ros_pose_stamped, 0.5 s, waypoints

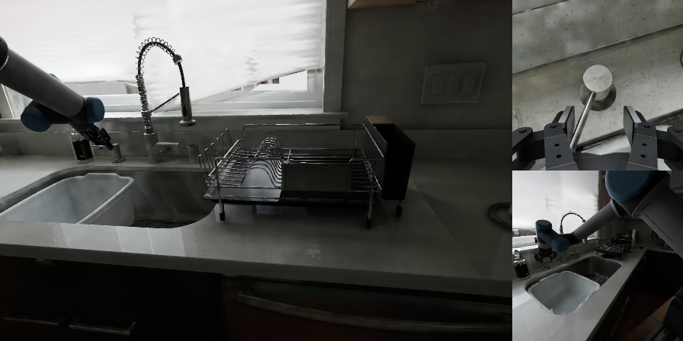R 663 542 80, 49 6 -87, 14 -99 0, 46. Camera 105 -602 395, 74 56 -37, 59 -81 -5
pose: {position: {x: 0.6635, y: 0.5418, z: 0.0799}, orientation: {x: -0.964, y: -0.066, z: -0.256, w: 0.016}}
gripper: {position: 0.0457}

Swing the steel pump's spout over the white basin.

pose: {position: {x: 0.6699, y: 0.5289, z: 0.0856}, orientation: {x: -0.942, y: -0.216, z: -0.252, w: 0.059}}
gripper: {position: 0.0188}
